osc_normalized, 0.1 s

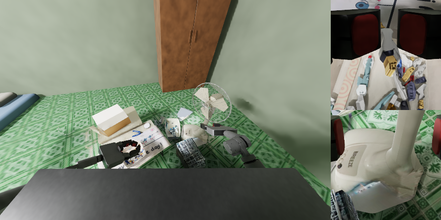R 692 -423 151, 73 -3 -68, -2 -100 2, 106. L 508 255 107, 55 -61 -57, -74 -67 0, 3. Base. Camera 134 -1 923, 71 1 -70, 0 -100 -1

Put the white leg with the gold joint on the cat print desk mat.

[0.000, 0.000, 0.000, 0.000, 0.000, 0.000, -1.00, -0.003, 0.025, -0.003, 0.004, 0.001, 0.003, 1.00, 0.000, 0.000, 0.000]
